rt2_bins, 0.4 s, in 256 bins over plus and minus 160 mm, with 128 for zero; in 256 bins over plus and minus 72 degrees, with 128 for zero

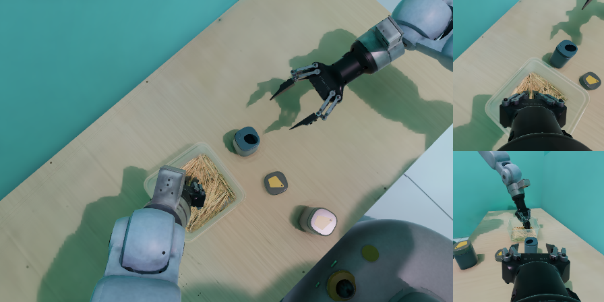R 491 -191 120, 29 88 -38, 95 -32 0, 73. L 555 31 33, 18 -37 -91, -90 -43 0, 11. Camera 449 38 756, 12 -14 -98, -76 -65 0

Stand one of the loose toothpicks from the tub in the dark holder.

0 128 128 128 128 128 128 74 128 128 124 128 128 128 231
